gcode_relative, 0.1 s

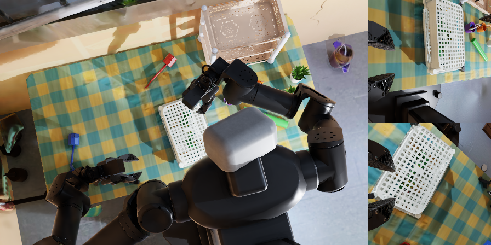R 315 41 151, -20 34 -92, 81 58 4, 49. L 152 287 113, 1 -68 -73, -100 -1 0, 41. Camera 19 146 1798, 15 -4 -99, -24 -97 0

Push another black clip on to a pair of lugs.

T1 G91 G1 X-17.6 Y11.2 Z-12.4 A4.8 B3.5 C-2.1 S50.2
T2 G91 G1 X-7.5 Y17.9 Z-11.8 A0.2 B-0.4 C-4.4 S40.2
